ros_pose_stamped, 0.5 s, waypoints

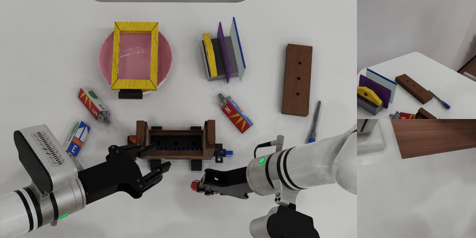R 268 -42 134, -1 54 -84, 21 82 53, 9. L 304 44 207, 42 -77 -48, -78 -58 25, 33. Camera 165 5 950, 27 0 -96, 0 -100 0
right_pose: {position: {x: 0.2682, y: -0.0420, z: 0.1340}, orientation: {x: -0.097, y: -0.954, z: -0.281, w: 0.035}}
right_gripper: {position: 0.0093}
left_pose: {position: {x: 0.3042, y: 0.0438, z: 0.2069}, orientation: {x: 0.795, y: -0.330, z: 0.394, w: 0.321}}
left_gripper: {position: 0.0328}

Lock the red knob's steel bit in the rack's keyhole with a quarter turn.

right_pose: {position: {x: 0.2704, y: -0.0702, z: 0.1835}, orientation: {x: 0.179, y: -0.905, z: -0.386, w: -0.013}}
right_gripper: {position: 0.0000}
left_pose: {position: {x: 0.2670, y: -0.0047, z: 0.2106}, orientation: {x: 0.580, y: -0.460, z: 0.490, w: 0.460}}
left_gripper: {position: 0.0339}
